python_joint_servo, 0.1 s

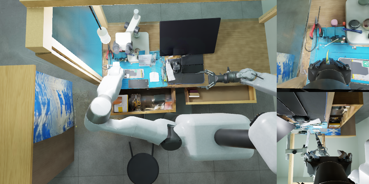R joints 45 20 -119 112 -112 -33 37, 308 -41 184, 0 99 -17, -100 0 0, 89. L joints 103 26 -28 -98 -118 24 -15, 435 510 20, 34 11 -93, 6 -99 -10, 13. Camera 144 357 1164, 10 0 -100, -3 -100 0
right.servo_j([0.787, 0.357, -2.076, 1.954, -1.949, -0.581, 0.654])
right.gripper.move(0.089)
left.servo_j([1.791, 0.454, -0.497, -1.705, -2.060, 0.412, -0.260])
left.gripper.move(0.013)

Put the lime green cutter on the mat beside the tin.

left.servo_j([1.795, 0.476, -0.483, -1.702, -2.072, 0.405, -0.254])
left.gripper.move(0.022)
